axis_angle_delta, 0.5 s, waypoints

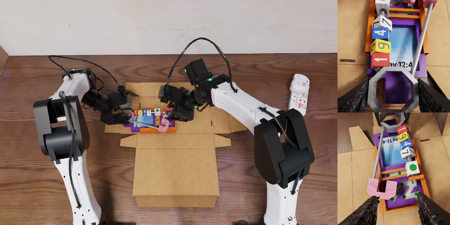R 395 41 106, 7 63 -77, 99 -13 -1, 43. L 413 206 47, -5 -67 -74, -100 -2 8, 52. Camera -13 41 818, 50 1 -87, 0 -100 -1

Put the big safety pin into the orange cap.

right position: 0.0 0.0 0.0; gripper: 4.4
left position: -0.1 -1.2 0.0; rotation: -0.57 0.50 0.66 0.5; gripper: 1.1
